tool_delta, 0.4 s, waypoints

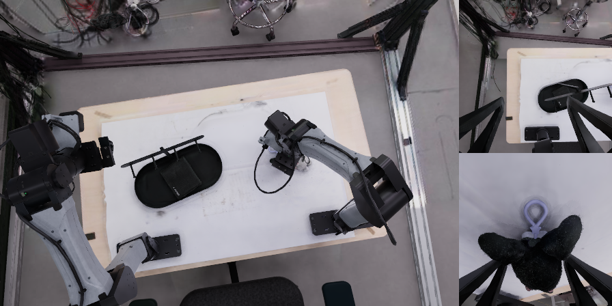R 194 1014 181, 8 100 -5, 51 0 86, 86. L -337 732 151, -5 89 46, 99 -2 16, 98. Camera 1040, 0 98 19, 100 0 0

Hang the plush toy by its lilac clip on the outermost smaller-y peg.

R499500500500499500488
